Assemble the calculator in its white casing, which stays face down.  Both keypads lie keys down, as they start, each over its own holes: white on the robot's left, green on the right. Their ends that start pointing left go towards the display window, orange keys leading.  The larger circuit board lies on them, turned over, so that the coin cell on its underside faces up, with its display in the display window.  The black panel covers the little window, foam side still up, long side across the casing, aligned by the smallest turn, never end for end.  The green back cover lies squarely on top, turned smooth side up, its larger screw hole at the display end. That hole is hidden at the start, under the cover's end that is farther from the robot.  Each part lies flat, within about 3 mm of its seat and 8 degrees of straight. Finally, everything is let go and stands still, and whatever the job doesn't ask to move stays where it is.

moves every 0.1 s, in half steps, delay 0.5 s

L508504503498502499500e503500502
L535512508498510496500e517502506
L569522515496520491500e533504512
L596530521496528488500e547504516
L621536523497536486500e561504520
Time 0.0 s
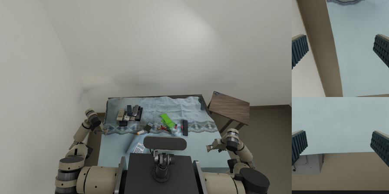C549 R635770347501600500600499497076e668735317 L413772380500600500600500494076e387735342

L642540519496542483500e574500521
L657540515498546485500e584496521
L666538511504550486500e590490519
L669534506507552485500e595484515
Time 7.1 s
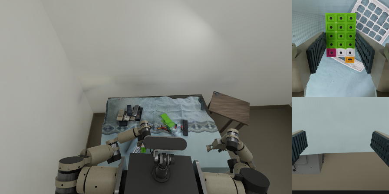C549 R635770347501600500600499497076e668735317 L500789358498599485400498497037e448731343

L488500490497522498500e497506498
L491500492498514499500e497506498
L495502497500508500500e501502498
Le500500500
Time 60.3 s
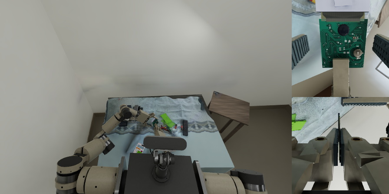C549 R525751394481538590422438510001e591752298 L526755400575566503559431541075e428727353

hold
hold
hold
L500500500500500500506
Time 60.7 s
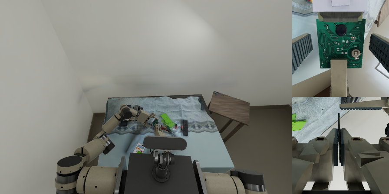C549 R525751394481538590422438510001e591752298 L526754400575566503559430541069e428727353

hold
hold
hold
R500500500500500500525
R500500500500500500525
R500500500500500500518
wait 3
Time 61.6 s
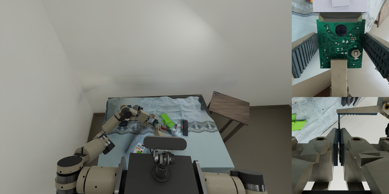C549 R525751394481539590422439510001e591752298 L526754401575566503559430541056e428727353

hold
R503494495
R508490491
R514480483e515500517
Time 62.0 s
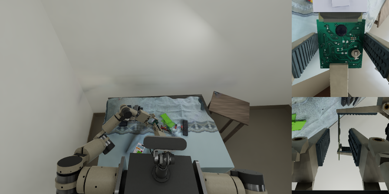C549 R525751394481538590422438510025e591752299 L526754401575566503559430541056e428727353

R521470475e518500523
R539462484505494484540
R554460494507488471540
R554460501507486471538
R552462505508486469520e543488556
R540472504506488468508e538482560
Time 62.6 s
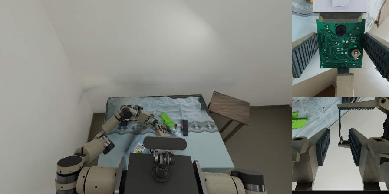C549 R527749392481539590422438510025e592752300 L526754401575566503559430541056e428727353

R526476504509486468500
R511488502505492482500
hold
hold
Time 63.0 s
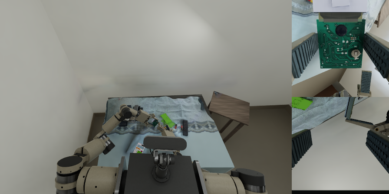C549 R537740390481538590412453501067e598753305 L526754401575566503559430541056e428727353

hold
hold
L500510493501502503500e504502498
L493538474506510513500e508512491
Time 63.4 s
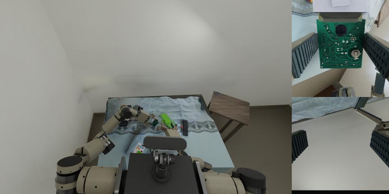C549 R544736390482538590404472492075e604750314 L526754401575566503559430541056e428727353

L484570451513522525500e515524484
L474590436517530532500e521534475
L465598425521534537500e524544466
L455596419525540539500e527550458
L449586420525542542500e531548451
L446568425524540541500e533546448
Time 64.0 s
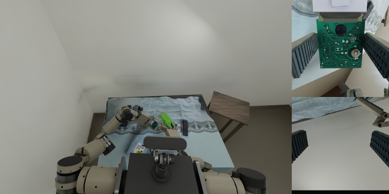C549 R544736390482538590404472492075e604750314 L525761396570571501567434534056e430729351

L445548430522538536500e531544444
L448530436522534533500e529540443
L455514445518530528500e530532446
L459504453514524523500e527526451
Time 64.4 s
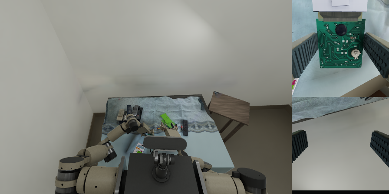C549 R544736390482538590404472492075e604750314 L517780382549587499587452506056e434737345

L465498461510516518500e521518459
L476494471506510513500e517512470
L487496482503506507500e511506483
L497498493e503502492
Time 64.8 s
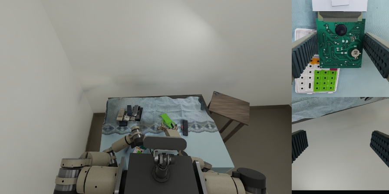C549 R544736390482538590404472492075e604750314 L502792366518598507594485469056e442747331

hold
hold
hold
hold
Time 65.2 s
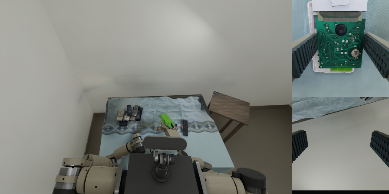C549 R544736390482538590404472492075e604750314 L495791358506599513591500458056e446751323

R500500500506490480500 L495504497
R500500500510482459500 L488506492
R502500501514472433500 L487508491
R500498500518462412500 L488508492
R501496503520462409500 L487508491
R501496503520462409500 L487508491
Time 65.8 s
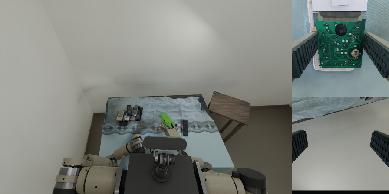C549 R544736390481538590403476490075e604749315 L495791358506599513590500457056e446751322

R502498501520460409500e511478524 L493510496
R502498501520460409500e507486514 L498510499
R500502500518462409500 L500506500
R499498502520462409500 L500506500
